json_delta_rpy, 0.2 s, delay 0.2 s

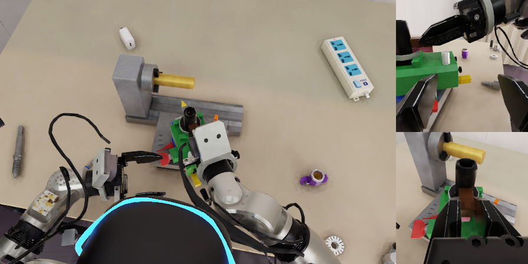R 319 45 153, 75 57 -34, 61 -79 0, 16. L 226 93 129, 39 -92 -1, -92 -39 2, 70. Camera 46 -38 710, 44 13 -89, 28 -96 0

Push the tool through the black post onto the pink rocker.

{"right": {"position": {"x": 1.0, "y": 1.1, "z": -0.1}, "rotation": {"roll": -0.1, "pitch": -0.1, "yaw": -0.1}, "grip": 0.00}}
